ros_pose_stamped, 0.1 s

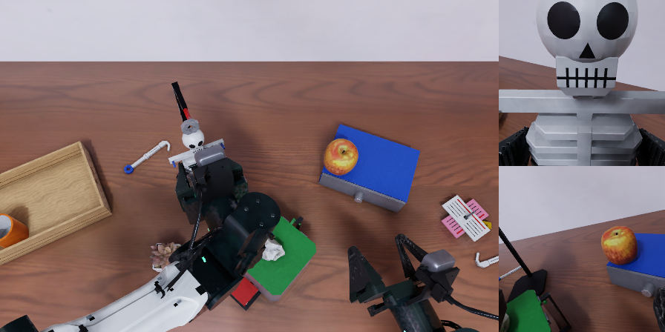R 233 -202 185, 94 32 -6, 28 -90 -34, 96. L 371 85 220, 91 39 -14, 39 -92 -2, 54. Camera 74 -4 803, 44 1 -90, 0 -100 -1
right_pose: {position: {x: 0.2333, y: -0.2017, z: 0.1847}, orientation: {x: -0.727, y: 0.007, z: -0.647, w: 0.228}}
right_gripper: {position: 0.0962}
left_pose: {position: {x: 0.3715, y: 0.0851, z: 0.2195}, orientation: {x: -0.741, y: -0.144, z: -0.641, w: 0.139}}
left_gripper: {position: 0.0539}

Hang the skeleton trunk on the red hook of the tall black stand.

right_pose: {position: {x: 0.2333, y: -0.2017, z: 0.1849}, orientation: {x: -0.727, y: 0.007, z: -0.648, w: 0.228}}
left_pose: {position: {x: 0.3744, y: 0.0805, z: 0.2217}, orientation: {x: -0.743, y: -0.141, z: -0.642, w: 0.125}}
left_gripper: {position: 0.0422}
